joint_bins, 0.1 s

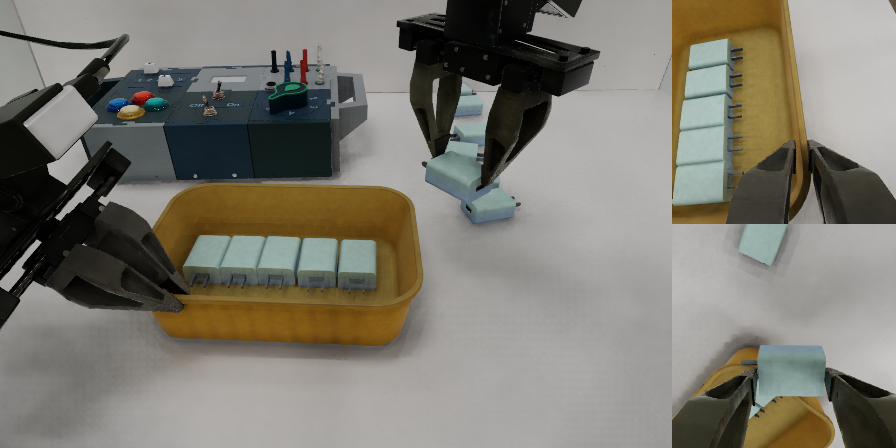R joints 39 5 34 -1 50 89, 253 -110 118, -1 0 -100, -78 -63 1, 47. L joints -9 19 72 79 -49 12, 143 124 59, -2 -72 -69, -98 16 -13, 7. Camera -101 -9 310, 80 2 -60, 1 -100 -2

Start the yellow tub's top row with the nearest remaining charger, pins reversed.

132 130 126 128 128 148 137 128 128 128 128 128 128 0
